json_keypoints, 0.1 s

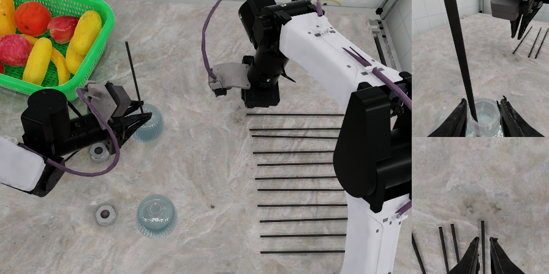R 418 -170 59, 5 4 -100, 100 -1 5, 10. L 378 54 75, 51 -84 -21, -85 -52 1, 29. Camera 4 -5 708, 45 -9 -89, -3 -100 9
{"right": {"points": [412.0, -174.2, 178.5, 402.7, -169.3, 58.0, 432.9, -169.7, 59.4]}, "left": {"points": [317.2, 154.4, 99.6, 357.2, 41.3, 75.0, 398.8, 66.6, 74.5]}}

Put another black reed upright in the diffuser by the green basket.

{"right": {"points": [416.4, -179.7, 168.1, 403.5, -179.4, 47.8, 434.5, -179.3, 48.4]}, "left": {"points": [317.1, 154.5, 99.6, 361.6, 44.1, 74.8, 394.4, 64.1, 74.4]}}
